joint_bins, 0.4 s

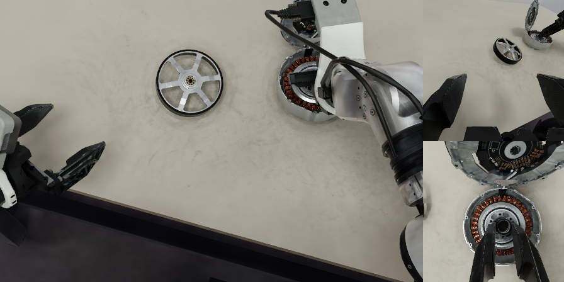R joints -70 -17 39 52 65 56 -17, 433 -62 39, 55 14 -82, 26 -97 1, 19. L joints 0 39 19 -6 -31 32 -48, 309 218 88, 77 -56 -30, -54 -83 16, 82. Camera 54 32 681, 40 4 -92, 11 -99 0

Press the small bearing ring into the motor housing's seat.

128 129 127 127 128 128 126 20 128 128 128 128 128 128 128 255
